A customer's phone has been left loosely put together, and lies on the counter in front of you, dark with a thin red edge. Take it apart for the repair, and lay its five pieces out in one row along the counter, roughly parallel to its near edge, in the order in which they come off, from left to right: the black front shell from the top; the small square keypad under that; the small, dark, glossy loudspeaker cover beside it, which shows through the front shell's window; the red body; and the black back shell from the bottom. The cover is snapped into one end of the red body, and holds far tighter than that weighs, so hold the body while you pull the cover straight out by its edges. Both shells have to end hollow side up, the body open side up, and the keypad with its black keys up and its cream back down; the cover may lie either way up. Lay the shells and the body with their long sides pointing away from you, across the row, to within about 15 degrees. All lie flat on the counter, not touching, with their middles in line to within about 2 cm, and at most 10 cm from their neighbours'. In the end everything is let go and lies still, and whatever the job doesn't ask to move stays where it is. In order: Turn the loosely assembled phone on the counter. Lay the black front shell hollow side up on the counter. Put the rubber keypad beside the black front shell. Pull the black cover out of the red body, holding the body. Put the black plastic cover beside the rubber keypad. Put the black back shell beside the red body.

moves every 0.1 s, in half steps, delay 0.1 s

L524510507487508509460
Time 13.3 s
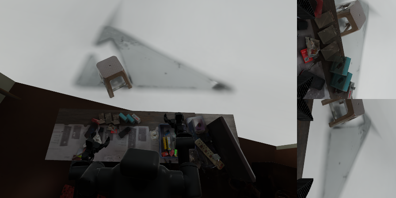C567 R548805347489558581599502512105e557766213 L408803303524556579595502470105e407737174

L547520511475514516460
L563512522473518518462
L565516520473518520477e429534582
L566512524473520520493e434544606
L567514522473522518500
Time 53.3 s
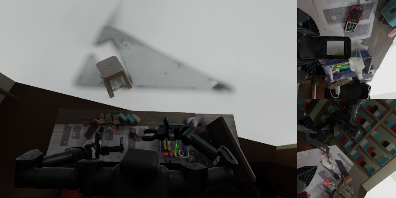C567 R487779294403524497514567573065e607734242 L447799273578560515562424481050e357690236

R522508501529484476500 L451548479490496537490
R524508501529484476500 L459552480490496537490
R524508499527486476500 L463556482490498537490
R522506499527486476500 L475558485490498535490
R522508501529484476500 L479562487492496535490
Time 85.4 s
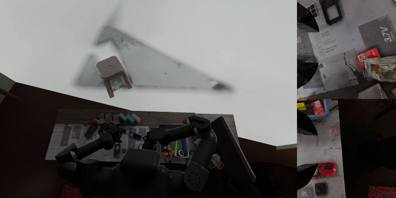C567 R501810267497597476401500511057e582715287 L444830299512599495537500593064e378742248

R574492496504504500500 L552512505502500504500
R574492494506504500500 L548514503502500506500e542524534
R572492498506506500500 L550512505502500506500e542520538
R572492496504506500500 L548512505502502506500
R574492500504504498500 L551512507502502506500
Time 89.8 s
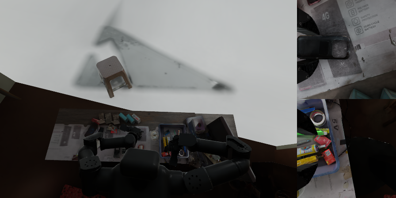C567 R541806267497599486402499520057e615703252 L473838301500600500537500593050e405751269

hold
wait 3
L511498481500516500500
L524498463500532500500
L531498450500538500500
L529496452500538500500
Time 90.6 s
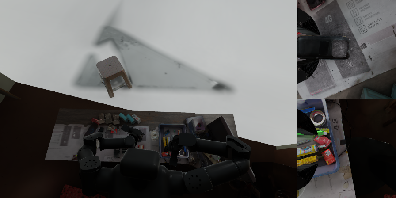C567 R541806267497599486402499520057e615703252 L475837297500600500550500587050e404750270

L529496452500538500500
L531496452500538500500e510486525
L533496450498538500500e514486527
L531494454500538500500
L531496454500538500500
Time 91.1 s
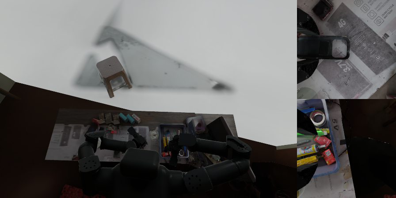C567 R541806267497599486402499520057e615703252 L483836285500600500576501565050e406748275

L531498452500538500500
L531496454500538498500
L531496452500538498500e528486528
L531496452500538500500e536486530
L531496454500538500500
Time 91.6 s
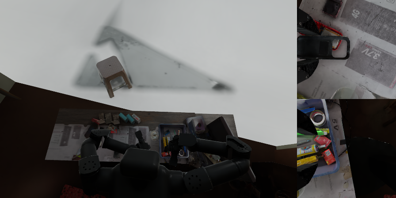C567 R541806267497599486402499520057e615703252 L490835273500600499593500536050e411747279

L518500473500522500500
L515510481502520500500
L519518481502524500500
L521518479500522500500e533494516
L511510491500512500500e523492515
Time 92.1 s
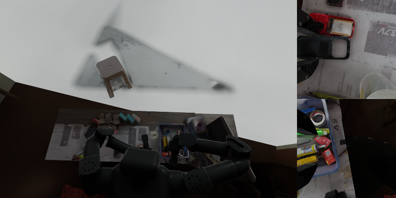C567 R541806267497599486402499520057e615703252 L496837265500600500599500514050e417746282

L506510500500510500500
L504516500500512500500
L506516498500512500500
L506516498500510500500
L506514500500510500500
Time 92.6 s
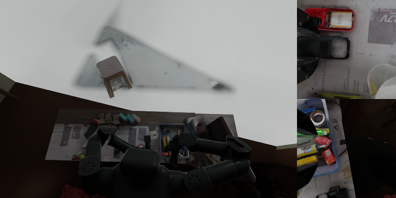C567 R541806267497599486402499520057e615703252 L497841264500600499600500504050e421745284

L504514500500510500500
L506514500500510500500
L504508500
hold
hold
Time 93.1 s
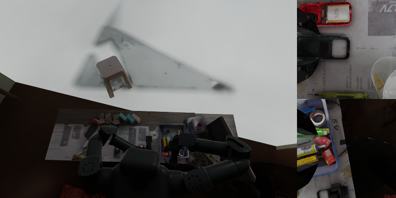C567 R541806267497599486402499520057e615703252 L498843264500600499600500497050e423745285

hold
hold
L502500500500500500514
L500500500500500500512
L500500500500500500509
hold
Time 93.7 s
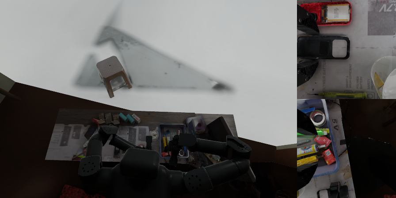C567 R541806267497599486402499520057e615703252 L498843264500600499600500497059e423744285

hold
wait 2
L500476500
L500450500
L483432509
L461426516
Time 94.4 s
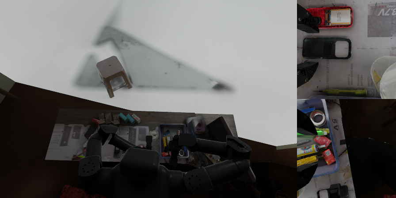C567 R541806267497599486402499520057e615703252 L497837264500600499600500496060e421742286

L441444524
L439464526
L441476524
L439478522
L435480522
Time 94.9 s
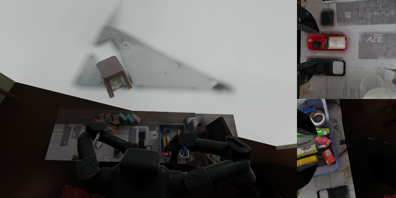C567 R541806267497599486402499520057e615703252 L484826269500600499600500497060e406733288

L437482522
L439482524
L435482524
L437484524
L437484522
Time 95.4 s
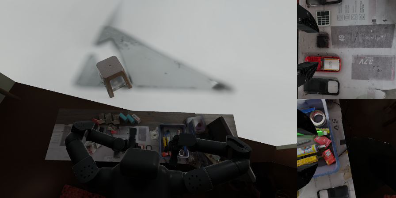C567 R541806267497599486402499520057e615703252 L467822275500600499600500496060e390723285

L435482524
L437482524
L437482524
L435482524
L437482524
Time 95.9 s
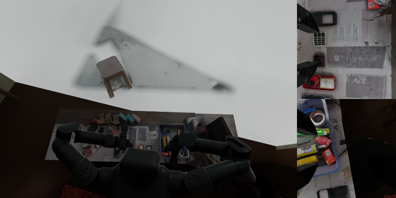C567 R541806267497599486402499520057e615703252 L452818280500600499600500496060e377713277

L437482526e457476448
L435484526e459478446
L441486526
L465490516
L471490516
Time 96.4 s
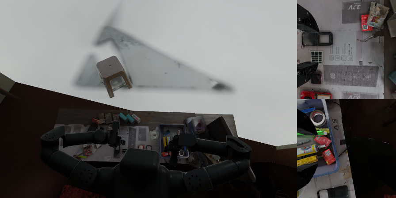C567 R541806267497599486402499520057e615703252 L437814285500600499600500496060e367706266

L471492514
L469492516
L475494514
L479494511
L483494509
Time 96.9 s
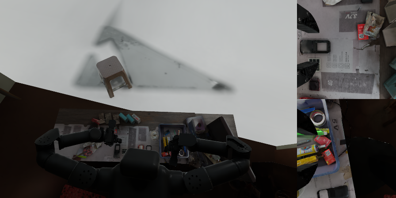C567 R541806267497599486402499520057e615703252 L431812287500600499600500496060e364704261

L486496507
L486496507
L484496507
L486496507
L492498506
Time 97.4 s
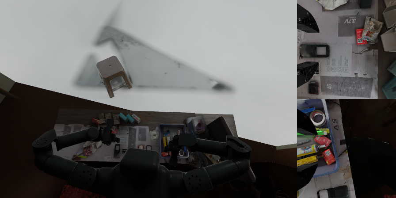C567 R541806267497599486402499520057e615703252 L427811289500600499600500496060e363703259

L498498504
hold
hold
hold
hold
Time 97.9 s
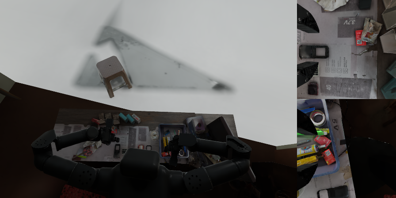C567 R541806267497599486402499520057e615703252 L427811289500600499600500497060e363703259

hold
hold
hold
hold
hold
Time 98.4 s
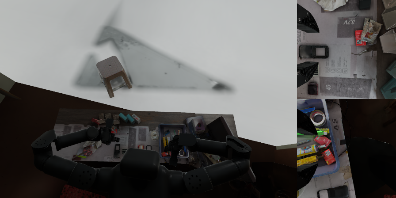C567 R541806267497599486402499520057e615703252 L427811289500600499600500497060e363703259

hold
hold
hold
hold
hold
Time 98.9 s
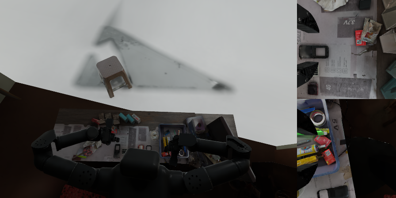C567 R541806267497599486402499520057e615703252 L427811289500600499600500497060e363703259

done
